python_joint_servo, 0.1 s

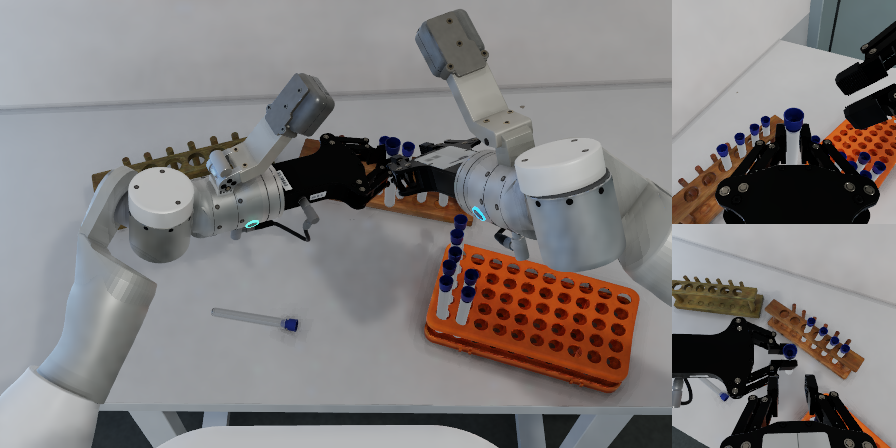R joints 70 40 -58 -114 117 47 -60, 510 -49 274, 68 35 -64, 45 -89 0, 25. L joints -39 23 31 -90 -26 31 -39, 548 -28 227, 45 -86 -24, -88 -47 0, 12. Camera 24 7 878, 56 3 -83, 1 -100 -3
right.servo_j([1.222, 0.704, -1.017, -1.984, 2.049, 0.820, -1.054])
right.gripper.move(0.025)
left.servo_j([-0.689, 0.407, 0.535, -1.562, -0.453, 0.549, -0.673])
left.gripper.move(0.012)

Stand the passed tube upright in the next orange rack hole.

right.servo_j([1.259, 0.698, -1.034, -1.969, 2.075, 0.814, -1.054])
left.servo_j([-0.681, 0.416, 0.536, -1.568, -0.461, 0.535, -0.695])
left.gripper.move(0.000)
